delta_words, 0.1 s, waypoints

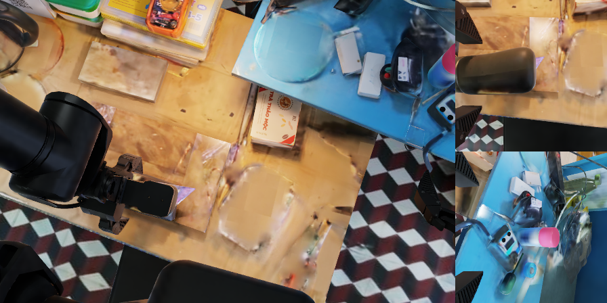R 394 874 129, -1 56 83, 100 -3 4, 108. L -183 953 89, 5 100 7, -27 8 -96, 84. Camera 1169, 0 98 18, 100 0 0

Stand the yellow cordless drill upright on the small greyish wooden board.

L right 1 down 6 away 1 tipaway 1 tipleft 1 open 1
